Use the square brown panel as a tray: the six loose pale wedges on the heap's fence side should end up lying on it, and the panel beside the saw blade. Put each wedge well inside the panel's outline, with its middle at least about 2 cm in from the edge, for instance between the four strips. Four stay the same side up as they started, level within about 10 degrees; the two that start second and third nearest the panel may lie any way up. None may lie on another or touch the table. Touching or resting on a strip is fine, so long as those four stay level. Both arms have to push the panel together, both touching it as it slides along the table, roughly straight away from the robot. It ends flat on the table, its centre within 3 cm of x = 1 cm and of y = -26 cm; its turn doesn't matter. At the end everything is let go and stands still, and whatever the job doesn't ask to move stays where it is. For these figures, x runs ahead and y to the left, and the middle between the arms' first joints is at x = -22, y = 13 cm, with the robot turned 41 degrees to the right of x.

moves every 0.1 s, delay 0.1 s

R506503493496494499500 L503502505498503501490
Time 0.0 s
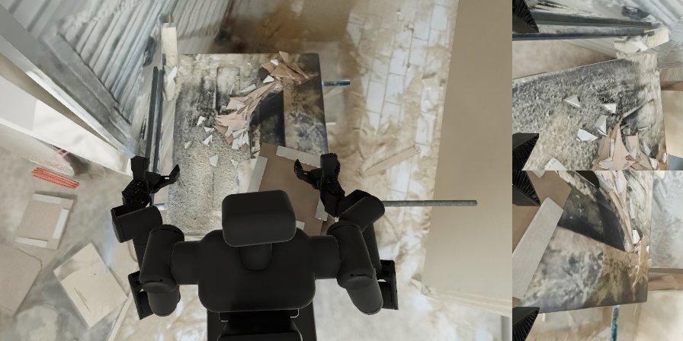C572 R546772354483558580598504518108e584756234 L410775352520560578597499476108e418762233

R512505485491487498500 L505503509495505501490
R523504485491487495500e547474512 L506503513495506502481
R524501489492487495500e554464510 L507502514495507502486
R523507484490486494500 L508503513494507502480
R523508482490486493500 L506502514495506502486
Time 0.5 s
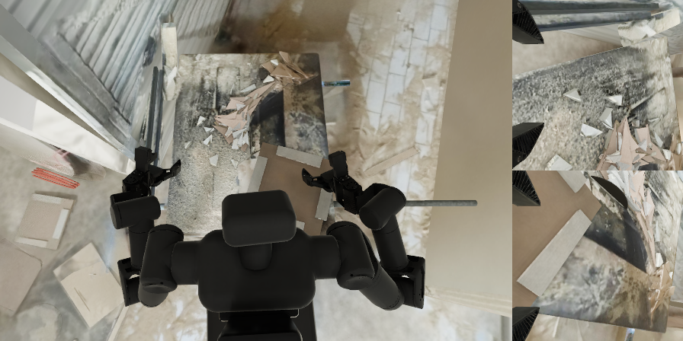C572 R551774346468569565592505540108e599746238 L413778356525567570595499467089e408760241

R520508481491486493500e542449502 L507503514495507502481
R521509481491486492500e540443501 L507504514495507503486
R520511478490485491500 L507503514495507503481
R519510479491485492500 L508503514494507503486
R518509480491485492500 L506503514495506503480
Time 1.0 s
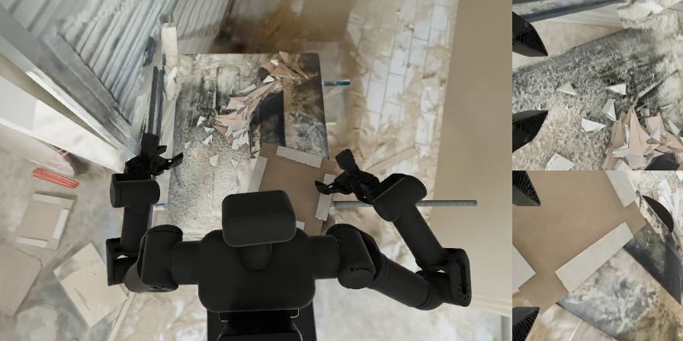C572 R559777337462582543578503563108e617724241 L416780362530575560590499456063e396756255

R518509478491485491500e515460505 L506502514495506503486
R518509479493485491500e512463504 L506503513495507503484
R517510478493485491500 L506502514495507504490
R516511476492485490500 L507503513495507504494
R515510478493485490500 L507503514495507504500
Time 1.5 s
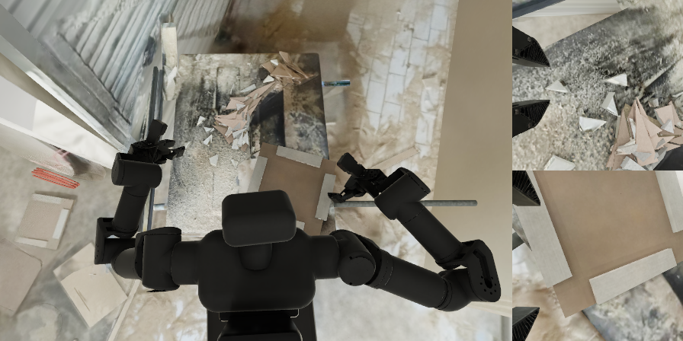C572 R569780328467592523559501581108e623707242 L420782368532582548584499446041e389749268

R508507485496491494500 L503502509497504502500
R506508486496492495500 L503500508498503502500
R508508487496490494500 L504502507498504502500
R507508487496490495500 L504501508498504502500
R504506490498494497500 L502501505498502502500
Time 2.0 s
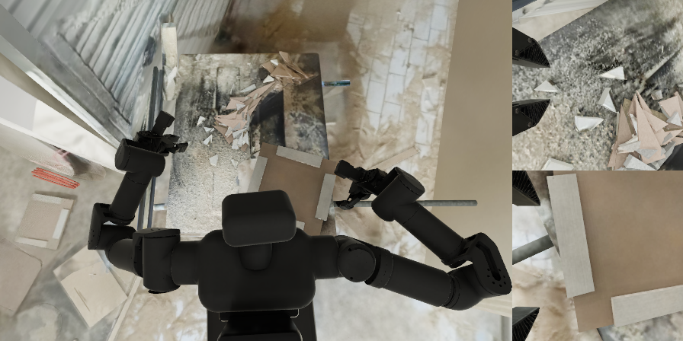C572 R574783322475596512543500590108e624701244 L422783373532585541580500440041e386744277

R503507493498496497500 L502500505499502501500
R502508494498495497500 L502501504499502501500
R501508494498495497500 L501501504498502501500
R502508494498496497500 L501500504
R502507495498495497500 L500500505499501502500
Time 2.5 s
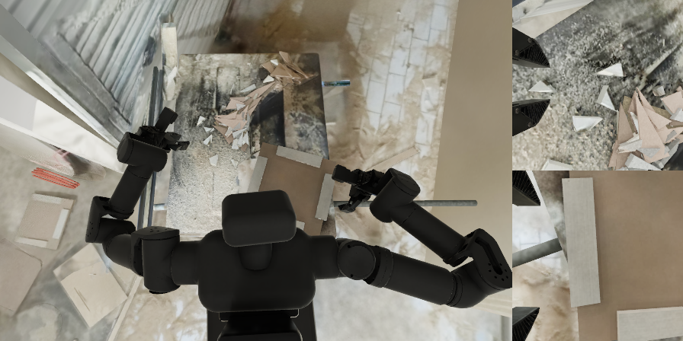C572 R575786320480598508535500594108e625698245 L423784375531587538578499437041e385741281

R501507495498495497500 L502501504499502502500
R502507495499496497500 L501500503
R501504496
R499502496
R499501497
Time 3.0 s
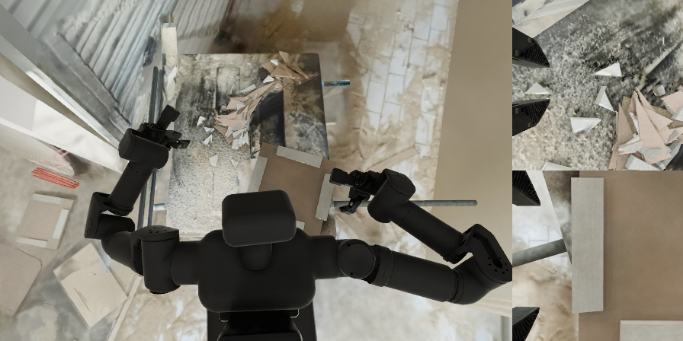C572 R576788319484598506529499596108e625697247 L423784376530588536577500436041e385740283

R499502497
R499501498
hold
hold
L501510501500504500500
L502520502500507500500
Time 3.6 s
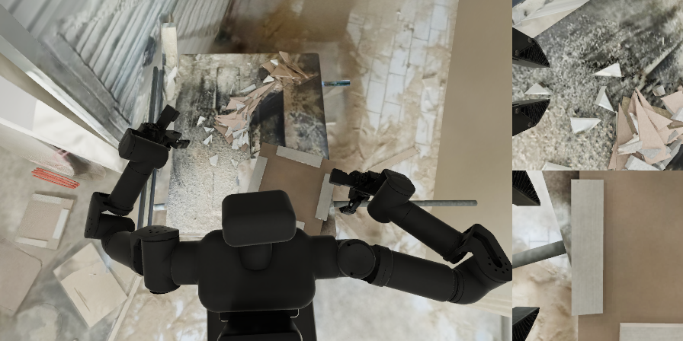C572 R576788318484599505529499596108e625697248 L424784376531588536576500435041e385740283

L500526499499504500500
L500524497
L501516498
L500509499
L500503500500500500460
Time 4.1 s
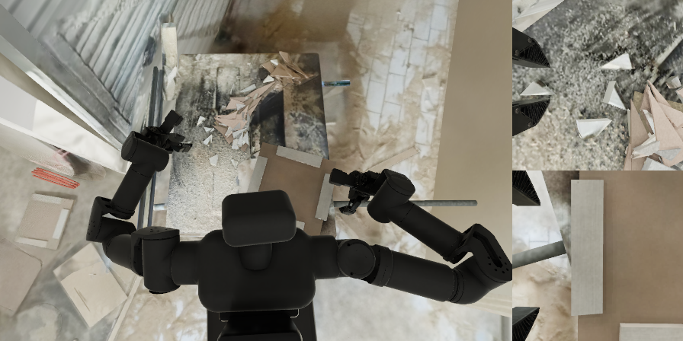C572 R576788318484599505529500596108e625697248 L424793376533588534572500431041e386742280

L500501500500500500460
L499502500499499500470
L499503499499499500483
L500503499499500500483
L500502499500500500483
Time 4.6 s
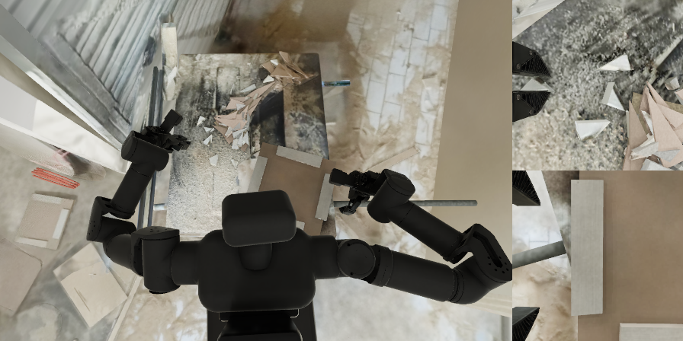C572 R576788318484599505529500596108e625697248 L424793377533588534572500431018e386742281

L500498499
L500494498
L500479499
L501464501
L500473503
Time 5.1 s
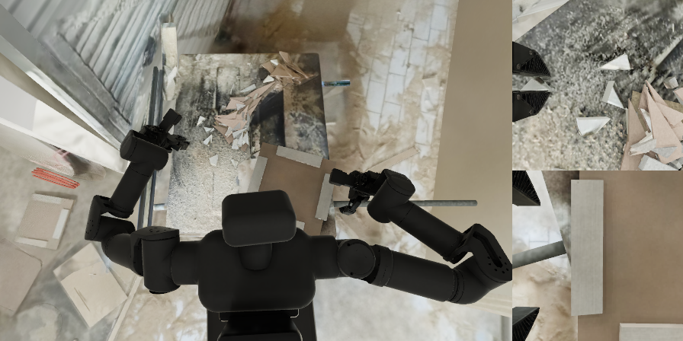C572 R576788318484599505529500596108e625697248 L424789376533588533573499431018e385741281

L501489502
L502499500
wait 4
L513499495500503500490
L525499489500506500490
L532499487500508500490
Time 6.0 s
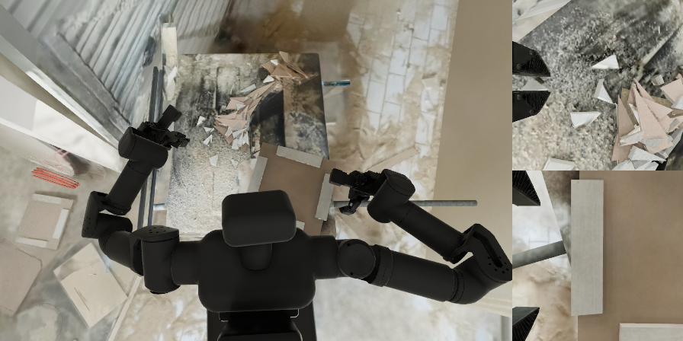C572 R576788318484599505529500596108e625697248 L427784375533588533571500429019e384739283

L532499487500508500490
L532499488500508500490
L532499487500509500490
L532499487500509500490
L532499488500508500490
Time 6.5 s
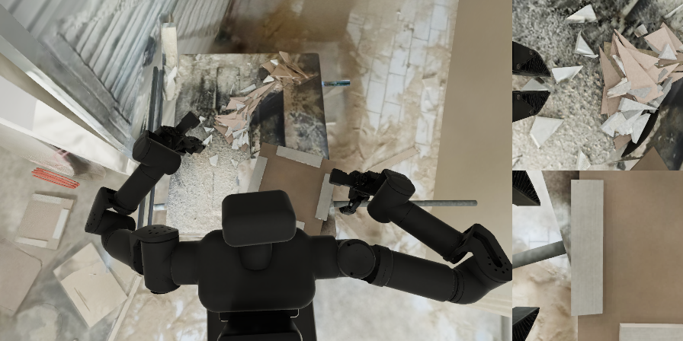C572 R576788318484599505529500596108e625697248 L443784368538588528560499420019e386740286

L532498488500508500490
L532498487501508500490
L532499487501508501490
L532499487500508501490
L532498488500508500490
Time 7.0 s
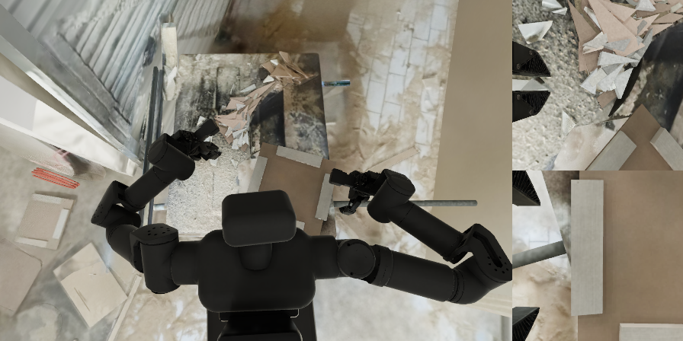C572 R576788318484599505529500596108e625697248 L459783361541588522548500412019e390741290

L532498488500508500490
L532499487500508500490
L532498488500507501490
L532498487500507501490
L531497488501507501490
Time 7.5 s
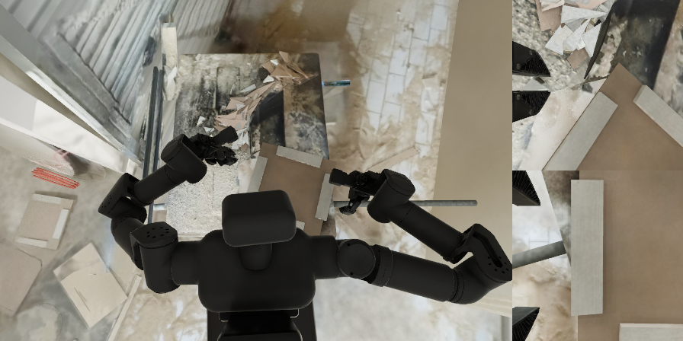C572 R576788318484599505529500596108e625697248 L475783354546588515534499406019e394740297

L530497490501506502490e506477528
L529497492501507502490e511483526
L529496493501507501490
L531499489500508500490
L531499489500508500490
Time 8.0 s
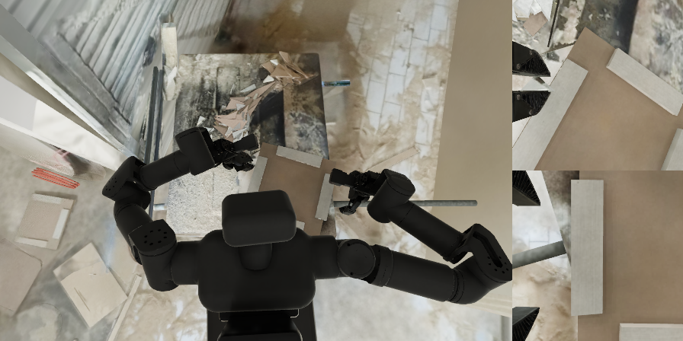C572 R576788318484599505529500596108e625697248 L491782348546588510521500402019e399733308

L530499488500508500490
L531501487500508500490
L530503489500507500490
L518503493500504500490
L513508496500503500490e504491508
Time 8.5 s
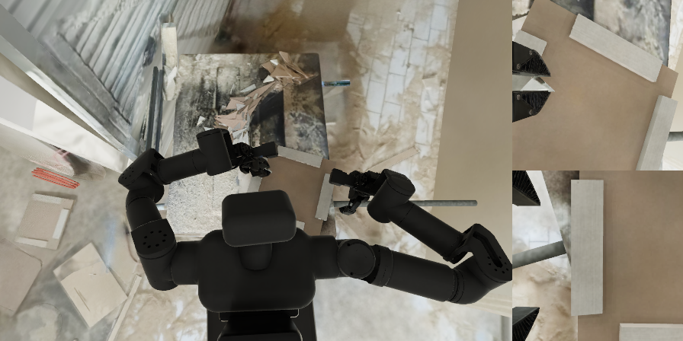C572 R576788318484599505529500596108e625697248 L506783341547588503508499400019e409733314

L513512496501503500490e503489509
L510513497501503501490
L507508497
L503508499
L501510501
